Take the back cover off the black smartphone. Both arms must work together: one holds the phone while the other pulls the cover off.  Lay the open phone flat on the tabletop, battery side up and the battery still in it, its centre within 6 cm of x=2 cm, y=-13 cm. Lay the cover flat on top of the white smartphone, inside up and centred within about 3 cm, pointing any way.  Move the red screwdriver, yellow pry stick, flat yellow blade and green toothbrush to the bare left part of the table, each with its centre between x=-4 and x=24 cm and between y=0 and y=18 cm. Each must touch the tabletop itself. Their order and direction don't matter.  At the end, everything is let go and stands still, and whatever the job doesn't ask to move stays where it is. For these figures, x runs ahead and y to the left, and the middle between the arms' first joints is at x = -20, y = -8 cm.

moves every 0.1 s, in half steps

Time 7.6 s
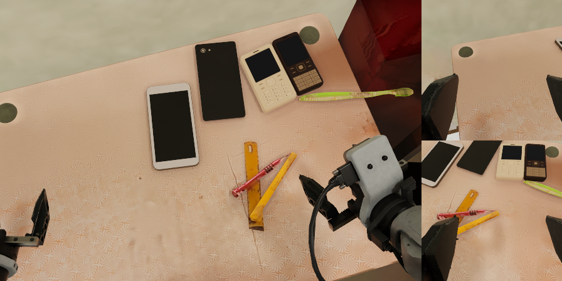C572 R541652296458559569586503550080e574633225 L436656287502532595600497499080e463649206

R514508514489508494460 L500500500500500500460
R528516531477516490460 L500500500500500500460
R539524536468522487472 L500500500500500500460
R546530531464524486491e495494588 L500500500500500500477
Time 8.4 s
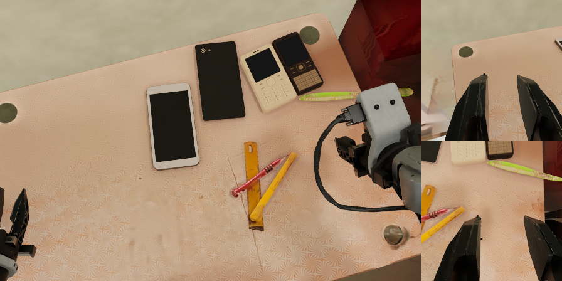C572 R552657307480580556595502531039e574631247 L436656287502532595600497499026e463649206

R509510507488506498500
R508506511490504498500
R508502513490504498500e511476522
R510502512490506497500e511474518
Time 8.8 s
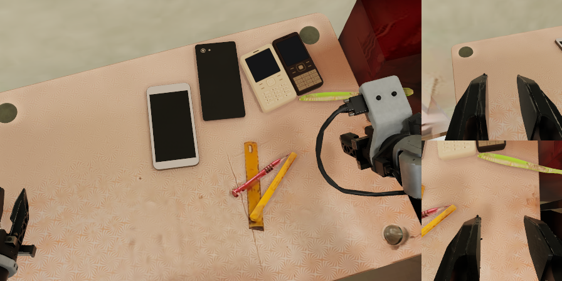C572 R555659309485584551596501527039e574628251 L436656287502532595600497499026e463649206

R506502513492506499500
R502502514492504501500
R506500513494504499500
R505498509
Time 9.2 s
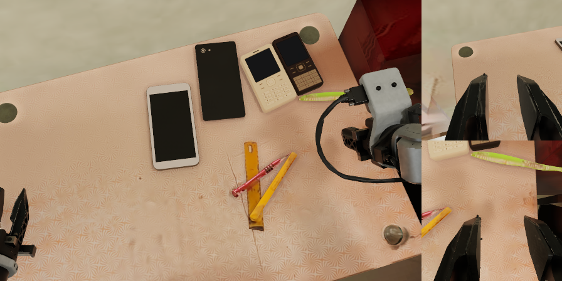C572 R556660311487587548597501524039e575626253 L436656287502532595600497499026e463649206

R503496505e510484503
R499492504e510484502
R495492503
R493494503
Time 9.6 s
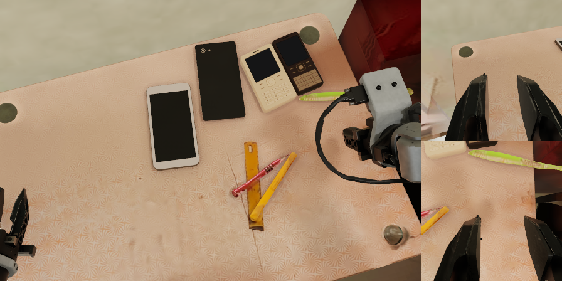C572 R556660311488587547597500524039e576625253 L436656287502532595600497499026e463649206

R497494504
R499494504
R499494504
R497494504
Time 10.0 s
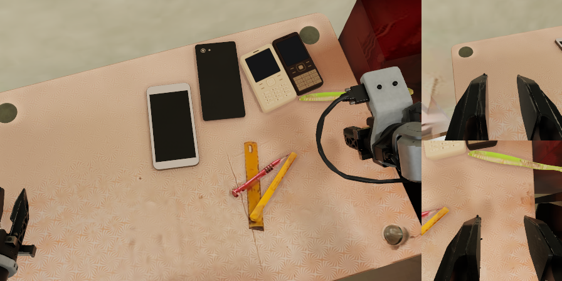C572 R556660311488587548597501524039e576624253 L436656287502532595600497499026e463649206

R498496502
hold
hold
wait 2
L505498505e500500502
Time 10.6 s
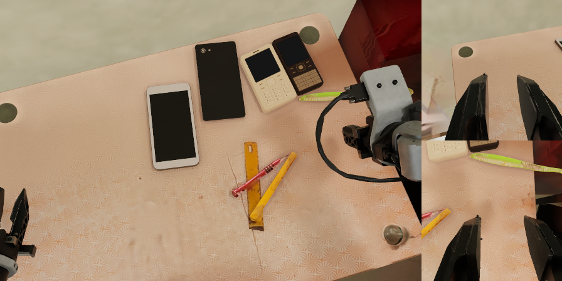C572 R556660311487587548597501524039e576624254 L436656287502532595600497499026e463649207

L518494517503506494500e497502510
L539486536508512489500e495502519
L562478556513518484500e491504531
L586474570511524479500e488502541
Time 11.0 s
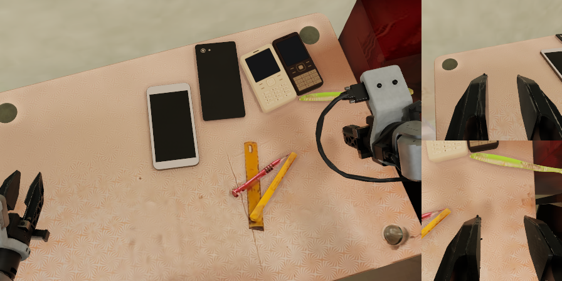C572 R556660311487587548597501524039e576624254 L444653294511526596599491491026e462649210

L612470578512530477500e487502549
L634466577510536475500e485498556
L655466570504542474500e486496563
L671466558499548478500e485490569
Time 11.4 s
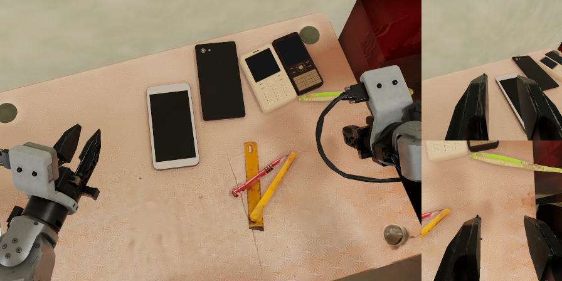C572 R556660311487587548597501524039e576624254 L466646307534517593593480470026e459649220

L680474540492550485500e485486571
L685488520487552492500e487480571
L680500499482552501500e489476571
L669518481478552511500e491470571
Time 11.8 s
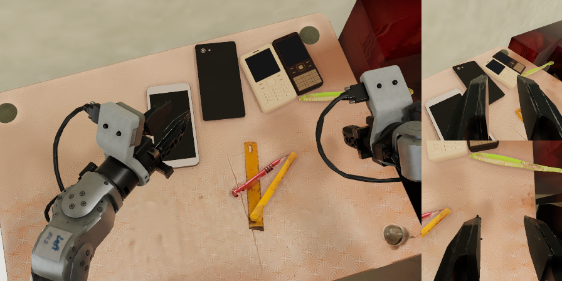C572 R556660311487587548597501524039e576624254 L497643311560521577580475445026e457645233

L649532466477548521500e491466570
L624550456475542529500e492462566
L597564448474536537500e493460560
L567572447476530541500e496458554
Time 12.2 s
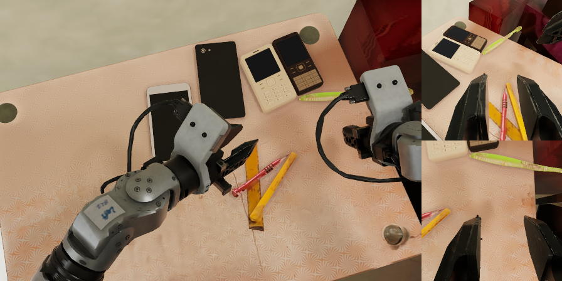C572 R556660311487587548597501524039e576624254 L518651303572542556567480429026e455639244

L538576451479524545500e497458548
L512574461483518546500e498458542
L493568469485514546500e498462538
L479558479489508543500e499464530
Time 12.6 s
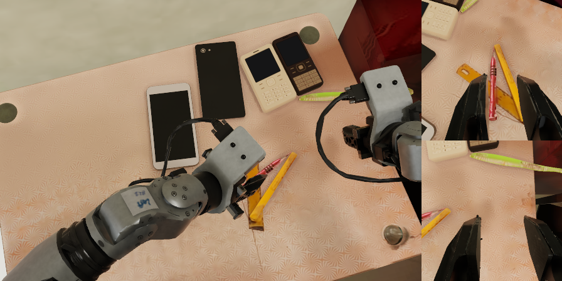C572 R556660311487587548597501524039e576624254 L520664296563566542562490422026e455632251

L474546486493504535500e500470524
L474532496496502528500e499476518
L481516503500500516500e500484512
L488502510501498508500e501490508
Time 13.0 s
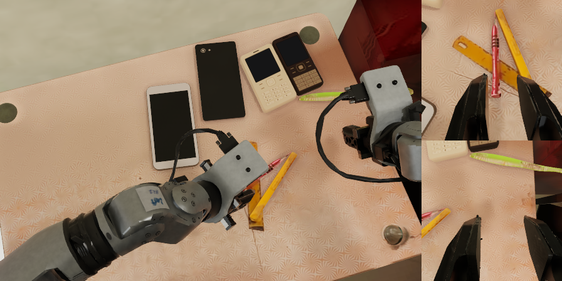C572 R556660311487587548597501524039e576624254 L517671292553576537561497421026e454629254

L496490514
L497486518
L498486516
L499484518
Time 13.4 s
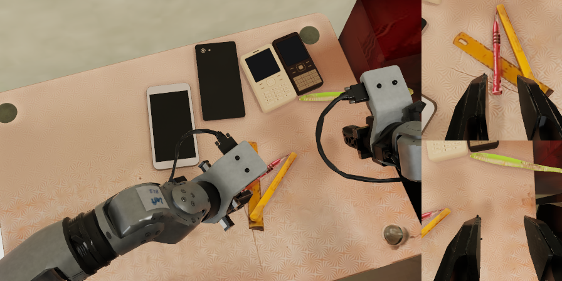C572 R556660311487587548597501524039e576624254 L516671293552577537561498421026e454629254

L500486514
L500490510
L501494504
hold
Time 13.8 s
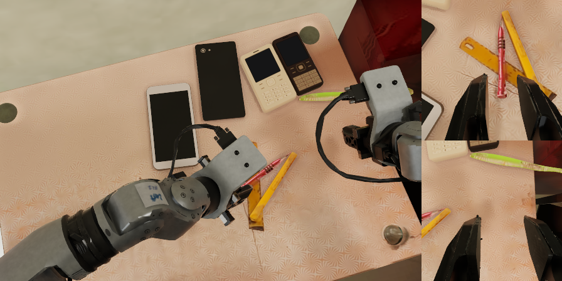C572 R556660311487587548597501524039e576624254 L516670294552576539562498421026e455628255

hold
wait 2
L515514508
L526526514
L530532519
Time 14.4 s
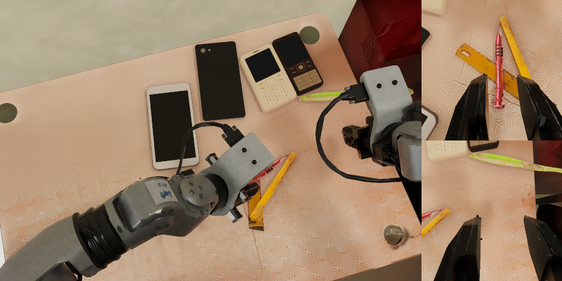C572 R556660311487587548597501524039e576624254 L520672296552576539562497422026e458629255

L520532517
L512530512
L505526507
L501524504
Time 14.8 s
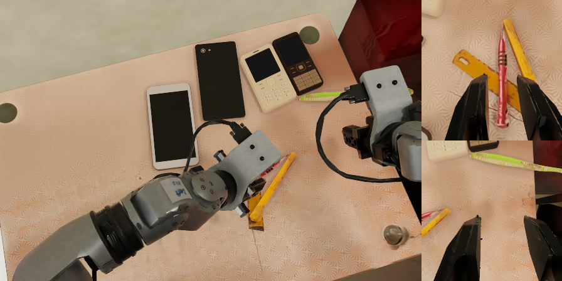C572 R556660311487587548597501524039e576624254 L522675298552576540563498422026e461630256

L502524498
L505524497
L503518496
L503518496
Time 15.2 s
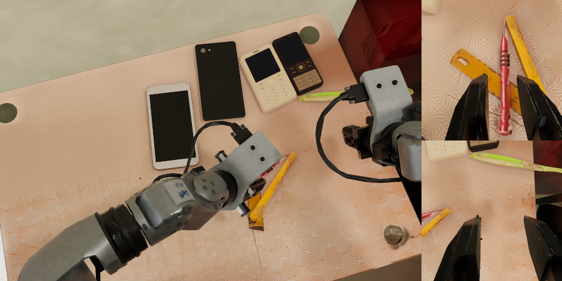C572 R556660311487587548597501524039e576624254 L522678299551576540563499422026e462630256

L501520494
L501516494
L501512494
L501508492
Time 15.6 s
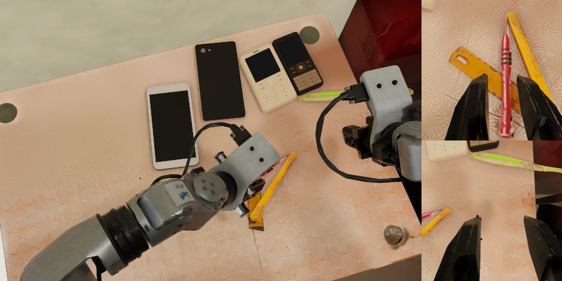C572 R556660311487587548597501524039e576624254 L522679299551576540563498422026e463631255

L501508492
L501506492500502500474
L501506494500502500474
L501504494500502500487
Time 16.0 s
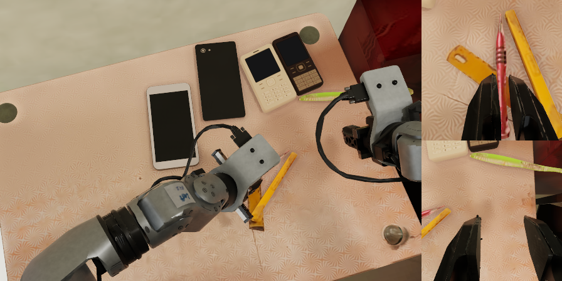C572 R556660311487587548597501524039e576624254 L522680299552576540563499422011e463631255

L501504496500502502490
L501504496500500502490
L498502498500500502490
hold
L501502496
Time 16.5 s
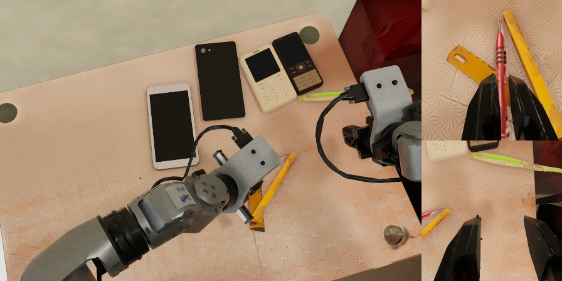C572 R556660311487587548597501524039e576624254 L522680298552576540562499421011e463631255

hold
hold
L494472499
L490442500
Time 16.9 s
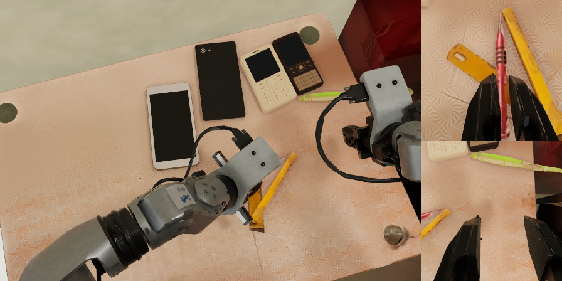C572 R556660311487587548597501524039e576624254 L521679297550577539562499421011e461630255

L465426505
L445424514503500494490
L427450513
L436466510503502492490
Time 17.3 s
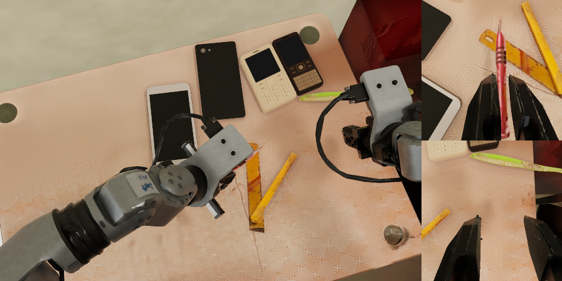C572 R556660311487587548597501524038e576624254 L510671298549578538562499422011e452626255

L431480514503500494490
L431484518505500495490
L427488517505500495490
L425490517505500495490
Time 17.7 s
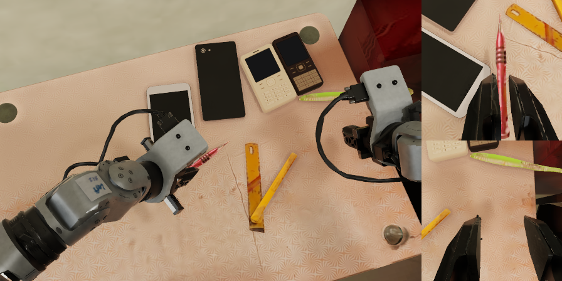C572 R556660311487587548597501524038e576624254 L498670299550578538563498422011e444623251

L425490517505500497490
L422490518505500497490
L418492520
L416492520506500499490
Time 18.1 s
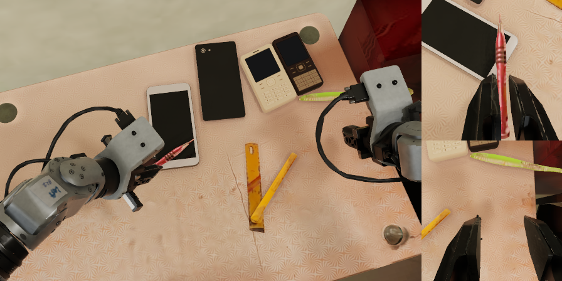C572 R556660311487587548597501524038e576624254 L483671300551577537562496422011e437619246

L416492520506500499490
L412492519506498499490
L412494519
L410494521506498499490
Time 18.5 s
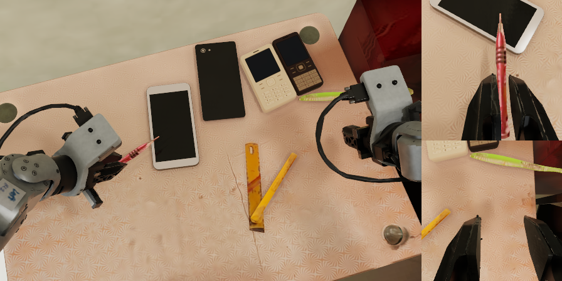C572 R556660311487587548597501524038e576624254 L469671301552577537562496422011e434618242

L410494521506498501490
L416506518
L429514513
L443516514
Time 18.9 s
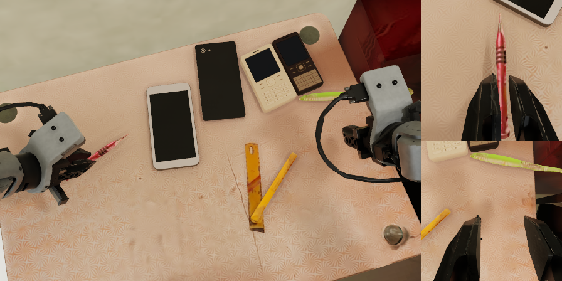C572 R556660311487587548597501524038e576624254 L457674303552577538562496422011e434619242

L456510511
L468512509
L474514508
L481512507
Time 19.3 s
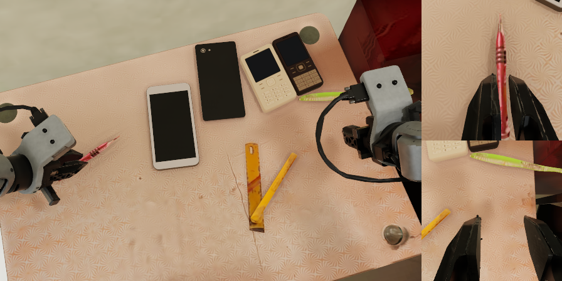C572 R556660311487587548597501524038e576624254 L454678304552576538562496422011e436621244

L481510507
L481508505
L481510505
L483508505
